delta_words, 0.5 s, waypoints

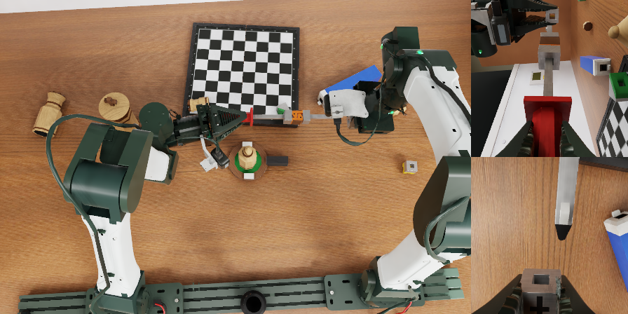R 243 777 350, -23 97 7, -4 -9 100, 24. L 1 769 356, 97 0 24, -2 100 9, 20. Camera 895, -1 94 33, 100 1 0

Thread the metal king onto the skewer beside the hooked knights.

R left 11 up 7 away 8 tipaway 1 tipleft 1 close 24 L close 20
